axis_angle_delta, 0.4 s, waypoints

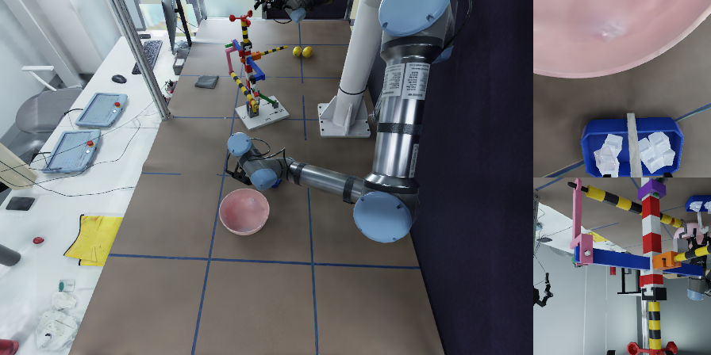R 446 -220 479, 47 86 -22, -88 48 1, 44. L 420 438 114, -19 -36 -91, 88 -47 0, 45. Camera 360 1117 1016, 3 -58 -82, -100 -4 -2

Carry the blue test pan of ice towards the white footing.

right position: 0.0 0.0 0.0; rotation: 0.08 -0.08 -0.99 0.1; gripper: 4.5
left position: -0.2 -0.4 -0.6; rotation: -0.54 0.49 -0.68 0.3; gripper: 4.5
